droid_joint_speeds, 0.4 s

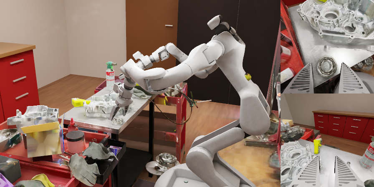R joints -35 -32 -3 -122 45 -69 -4, 671 -175 184, 80 32 -50, 37 -93 0, 48. L joints -6 65 63 -114 -114 59 43, 534 175 43, 39 -18 -90, -43 -90 0, 89. Camera -211 1664 797, 35 -87 -34, -93 -37 0

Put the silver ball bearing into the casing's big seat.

[0.00, 0.00, 0.00, 0.00, 0.00, 0.00, 0.00, 0.59, 0.03, -0.04, 0.02, 0.04, 0.08, -0.02, -0.04, 0.24]
